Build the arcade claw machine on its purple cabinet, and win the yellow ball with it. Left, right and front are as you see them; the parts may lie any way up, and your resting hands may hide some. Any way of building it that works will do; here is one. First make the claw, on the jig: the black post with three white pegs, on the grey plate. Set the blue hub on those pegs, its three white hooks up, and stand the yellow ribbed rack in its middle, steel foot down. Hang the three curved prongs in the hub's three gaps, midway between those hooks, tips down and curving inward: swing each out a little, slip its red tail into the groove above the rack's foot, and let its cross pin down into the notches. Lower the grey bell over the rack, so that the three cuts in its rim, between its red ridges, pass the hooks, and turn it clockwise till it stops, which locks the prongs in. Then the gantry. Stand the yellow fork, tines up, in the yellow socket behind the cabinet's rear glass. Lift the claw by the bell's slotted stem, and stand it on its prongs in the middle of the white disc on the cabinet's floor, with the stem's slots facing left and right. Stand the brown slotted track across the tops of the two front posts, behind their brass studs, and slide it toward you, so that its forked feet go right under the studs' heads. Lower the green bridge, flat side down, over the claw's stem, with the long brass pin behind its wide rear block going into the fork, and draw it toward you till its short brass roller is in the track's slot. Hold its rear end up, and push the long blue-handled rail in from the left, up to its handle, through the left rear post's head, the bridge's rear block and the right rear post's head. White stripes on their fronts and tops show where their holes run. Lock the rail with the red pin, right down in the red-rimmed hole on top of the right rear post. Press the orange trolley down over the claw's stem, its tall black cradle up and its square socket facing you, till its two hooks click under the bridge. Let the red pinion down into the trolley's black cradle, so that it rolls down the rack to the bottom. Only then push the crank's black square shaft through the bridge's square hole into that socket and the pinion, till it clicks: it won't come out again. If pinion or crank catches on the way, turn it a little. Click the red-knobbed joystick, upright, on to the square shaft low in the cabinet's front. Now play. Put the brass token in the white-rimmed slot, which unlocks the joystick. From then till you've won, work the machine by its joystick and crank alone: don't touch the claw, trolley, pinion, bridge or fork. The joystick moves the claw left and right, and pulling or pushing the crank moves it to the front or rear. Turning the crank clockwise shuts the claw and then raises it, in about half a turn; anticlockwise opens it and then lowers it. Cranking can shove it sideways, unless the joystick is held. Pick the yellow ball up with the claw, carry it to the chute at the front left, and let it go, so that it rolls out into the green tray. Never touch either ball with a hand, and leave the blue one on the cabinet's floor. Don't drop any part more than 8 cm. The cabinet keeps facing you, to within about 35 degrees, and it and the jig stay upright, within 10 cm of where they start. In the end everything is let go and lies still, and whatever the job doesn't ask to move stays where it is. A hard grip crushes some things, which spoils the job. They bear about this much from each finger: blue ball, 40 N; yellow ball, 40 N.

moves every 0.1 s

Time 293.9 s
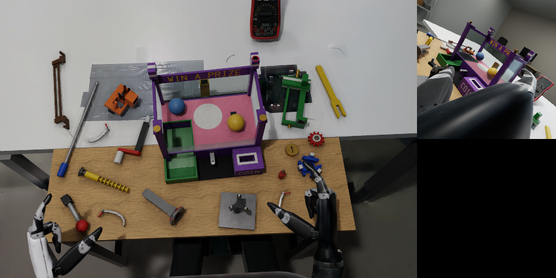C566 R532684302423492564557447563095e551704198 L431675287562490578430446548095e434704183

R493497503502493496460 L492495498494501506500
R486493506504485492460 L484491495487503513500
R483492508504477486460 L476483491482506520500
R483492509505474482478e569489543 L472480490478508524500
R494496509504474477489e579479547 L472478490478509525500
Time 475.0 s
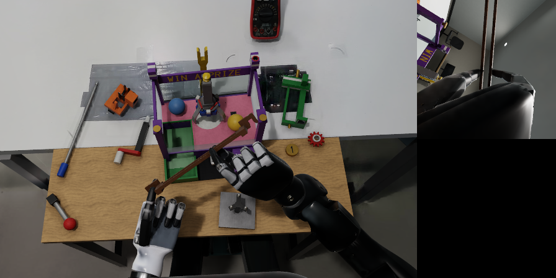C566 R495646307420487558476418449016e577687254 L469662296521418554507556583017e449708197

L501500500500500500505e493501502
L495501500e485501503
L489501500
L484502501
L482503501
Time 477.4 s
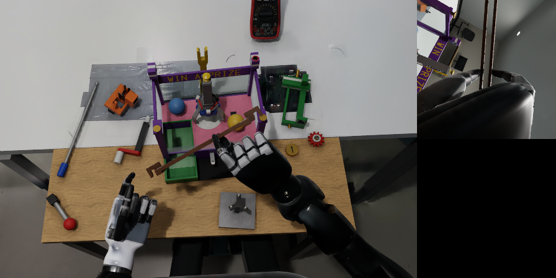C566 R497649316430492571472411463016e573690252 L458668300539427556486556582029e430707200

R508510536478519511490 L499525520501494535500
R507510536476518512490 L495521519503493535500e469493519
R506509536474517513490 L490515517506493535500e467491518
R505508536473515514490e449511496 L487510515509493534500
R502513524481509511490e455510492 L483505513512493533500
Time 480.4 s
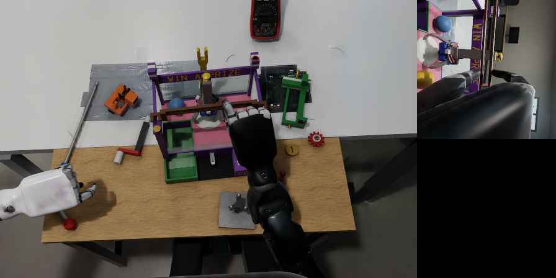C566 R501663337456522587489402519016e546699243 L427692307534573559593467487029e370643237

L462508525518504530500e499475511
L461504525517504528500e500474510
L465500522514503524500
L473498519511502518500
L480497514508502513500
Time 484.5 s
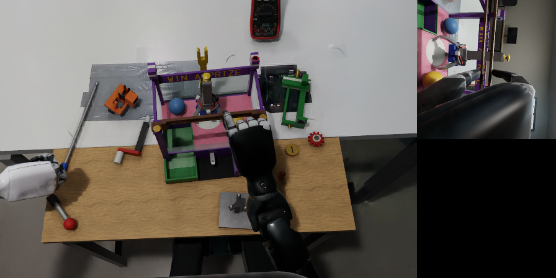C566 R501667333456520588490402517016e547700239 L407694318504563577596520479030e370633241

R503500493
R502500493
R502500493
R500500500
hold
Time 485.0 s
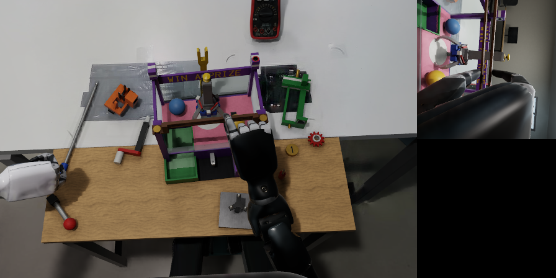C566 R501667332456521588490402518016e547701237 L407694318504563577596520479030e370633241

hold
hold
hold
R500500501500500500523
R500500501499500500523
R500500501499500500515
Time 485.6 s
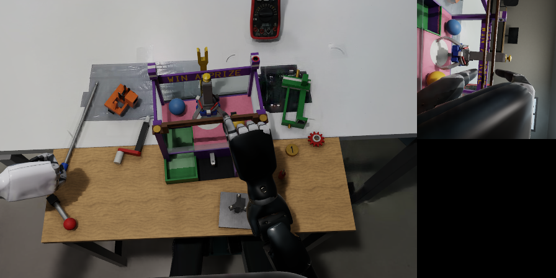C566 R501668332456521587489402518027e547701237 L407694318504563577596520479030e370633241

R502497500500500500506
R502498500
R501498500
hold
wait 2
R502499496
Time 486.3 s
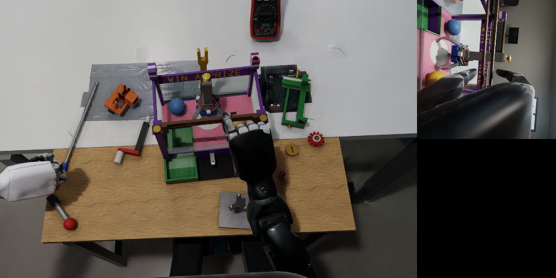C566 R501667331456521587489402518029e547701237 L407694318504563577596520479030e370633241

R502498491
R502498487
R502500486
R502500487
R502501490
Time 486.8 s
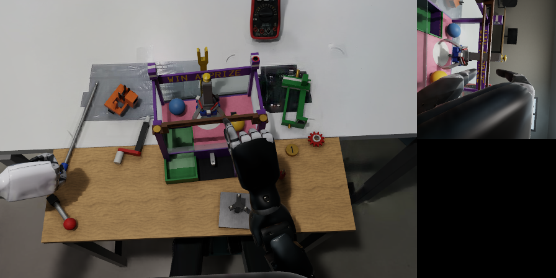C566 R501666326455520587490402518029e548702233 L407694318504563577596520479030e370633241

R502501491
R502501492
R502500492
R502501492
R501501494
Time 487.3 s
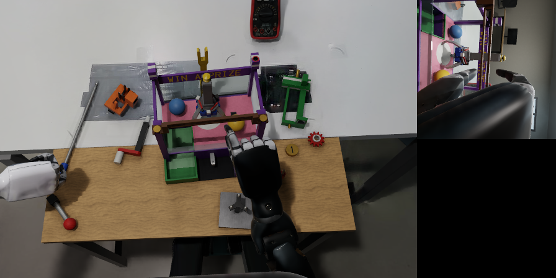C566 R502665322455521587490402518029e548703230 L407694318504563577596520479030e370633241

R501502497
hold
hold
hold
R494506500502492491495 L501495493502495487500
R488510499504484482495 L502490486505490474500
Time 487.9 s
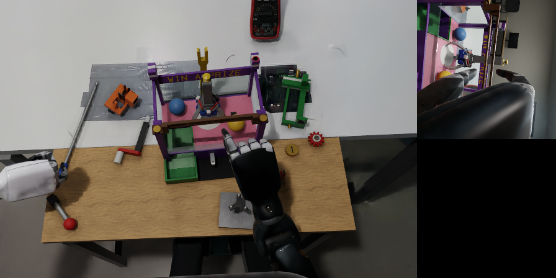C566 R500667321451524584482403517029e553702231 L409691318508560580598508484030e369634238

R495519499503480475500 L497493479503486470500
R503523499503480472500 L497495477500486470500
R521530501500482469500 L500493478498486470500
R535533503498484468500e578457530 L501493479497485470500
R550529506497489470500e577449525 L501492479495484471500e496516468
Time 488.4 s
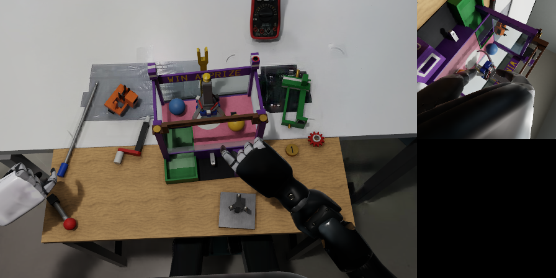C566 R503680319442546567441420504029e579693242 L408685311516551584591460508030e366639226

R558525508496492471500 L502492478493485471500e497517466
R561515512495496473500 L501492478491484470500
R561510515494498475500 L502493478489485470500
R556498526495501475500e538435526 L504492479488486471500
R551488536496504474500e530425535 L503489480487487472500e500507469
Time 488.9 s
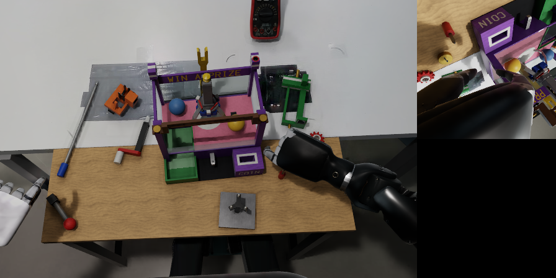C566 R531691326468577554409458506029e603667253 L409678301521554581548422540030e365642212

R541479549500506475500 L504488479486488472500e500505468
R533475558502508477500 L504488477485488471500
R523495553501507483500 L505488476483490472500
R516513547501506487500 L504485478482492472500
R513530539501505489500 L504483478482495473500e498476480
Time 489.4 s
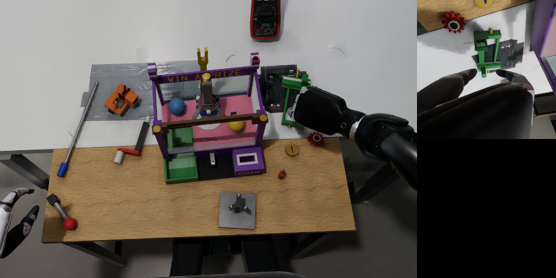C566 R548692349503582557402491519029e601647268 L411672292537561570495426567030e365637202

R508538531500504490500e472501524 L505481477482497473500e498469483
R504536522500502493500e474501521 L505483476482499475500
R501527519501501495500 L505484476483501478500
R496519514 L503487481486503484500
R493519507 L502491484489504489500
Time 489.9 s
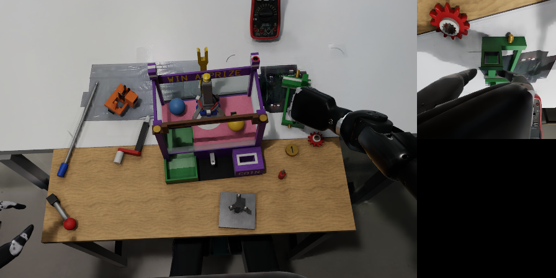C566 R552707358515582556403502523029e591650275 L413664283560558555470452583030e364618200

R493512503e490501506 L500497491493502495500
R495505501e495497504 L498502496496500499500
R497499501 L498501500
R496494504
R497497503
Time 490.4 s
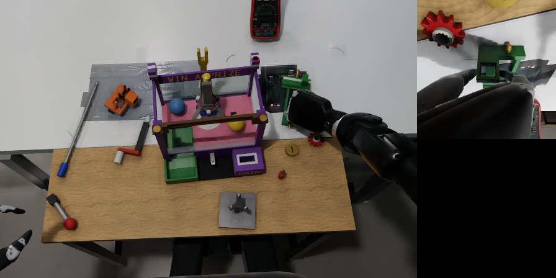C566 R551711358515582556403502522029e589650277 L414663280564558550470459586030e366608205

R497497502
R497498501
R498499501
hold
hold
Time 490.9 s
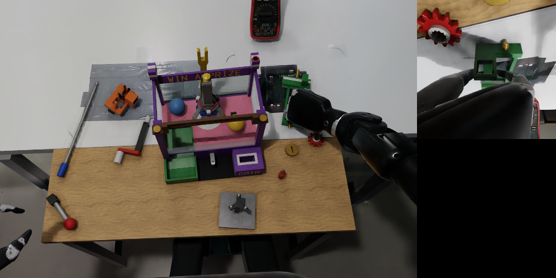C566 R550710358514582556403501522029e588650277 L413663281564558551469459586030e366608205

hold
hold
R500503500
R500506501
R500508501
R500508500500499499500
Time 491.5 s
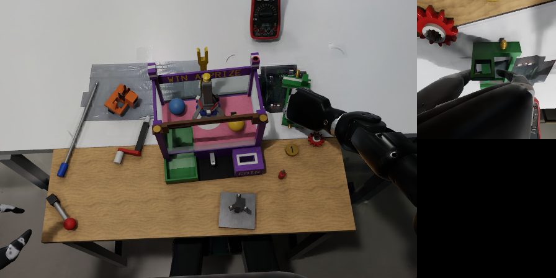C566 R550711359513582556403500523029e587651277 L413663281564558551469459586030e366609205

R500508499e495496505
R500508499e495495505
R501506500
R500505501
R500504500
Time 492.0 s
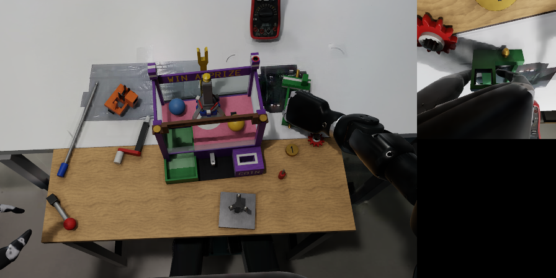C566 R550714360513581557402500522029e586650279 L413663281564558551469459586030e366609205

R500500500
R500500500500500500500
hold
R501502499
R502500499500500500473
R503498499500500500473
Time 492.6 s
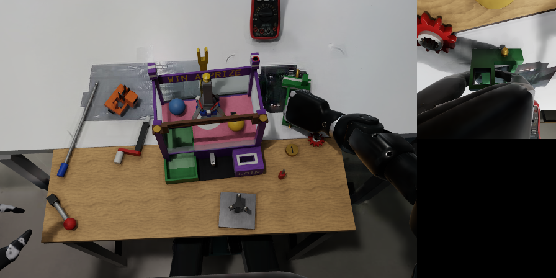C566 R550714360513581557402500522015e585650279 L413663281564558551469459586030e366609205

R503498499500500500490
R501500499500500500490
R502500499500500500490
R502500499
R502500500
R502500500
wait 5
R500494501
R499488501
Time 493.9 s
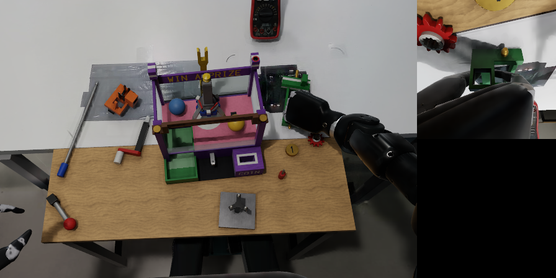C566 R549713359512581557402500521015e586649278 L413663281564558551469459586030e366609205

R500481500
R500474501
R501470501e510473502
R502469501e510471502
R503477503
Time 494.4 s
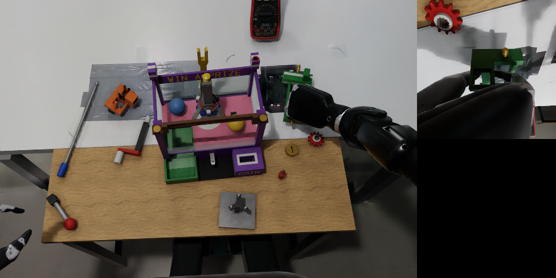C566 R549704358511582556402500520015e590642279 L413663281564558551469459586030e366609205

R502486504
R501496502
hold
R500498501
R500499501
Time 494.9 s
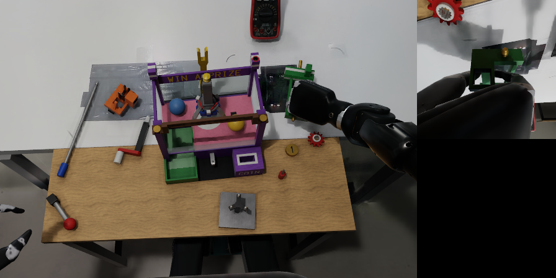C566 R549701358512581557402500521015e591639279 L413663281564558551469459586031e366611204

R500499501
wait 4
R498490500 L499507507510506507500
R495481499 L498513515519512515500
R492465497501499502490 L492514523525511516500
R491455496501498503490 L494513526525514518500
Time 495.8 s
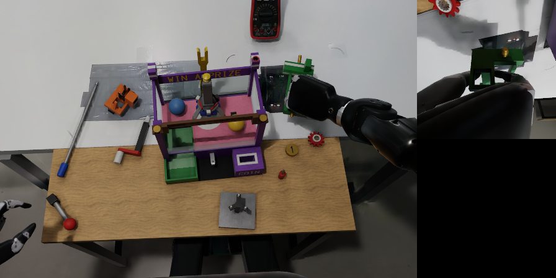C566 R547693358511582557402498521015e593634278 L413668285560559554496435576031e365631197

R491446491501497502490e513460495 L495514526523515520500
R491441488502497502490e513455493 L495515527522515522500
R491438483503496500490 L496513524519513520500
R492438481503496500490 L496511523516512518500
R484444478502494500490 L498510521515513519500e502507532
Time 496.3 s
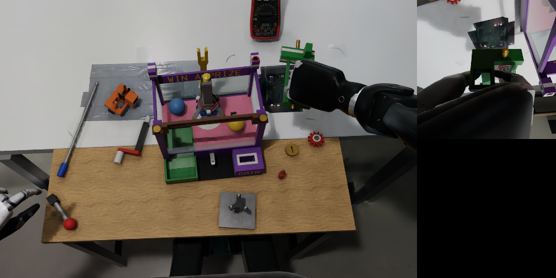C566 R542670350506582557402496517015e599618275 L411676294552563558537422551031e366647204

R476448478501493500490 L498510522516513521500e501501535
R460460487500492500490e485468506 L498511521515513522500
R448470497501490499490e471472517 L498510521514513522500
R440478505502490498490 L499510520512513522500
R434483506501489498490 L499509520512512522500e503492531
